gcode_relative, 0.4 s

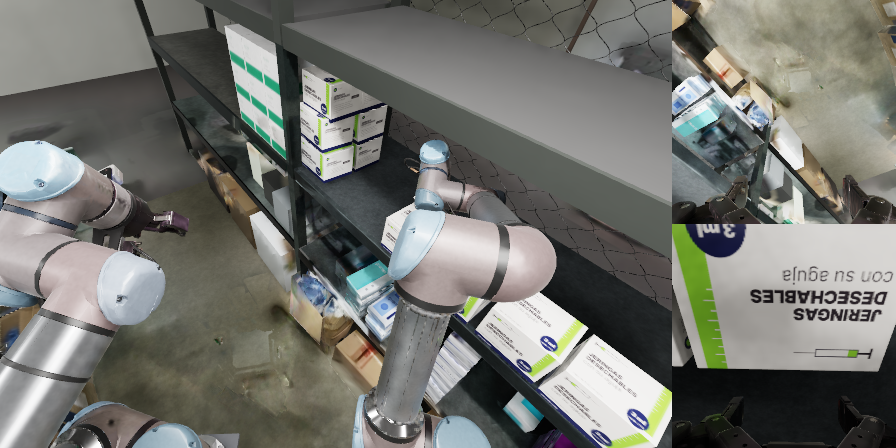R 705 -428 193, 26 -38 -89, 82 58 -1, 88. L 371 333 424, 49 -1 -87, -1 100 -2, 87. Camera -96 -9 931, 70 -5 -72, -3 -100 3

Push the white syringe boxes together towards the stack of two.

T1 G91 G1 X7.9 Y17.3 Z-4.3 A1.4 B3.0 C11.0 S87.6
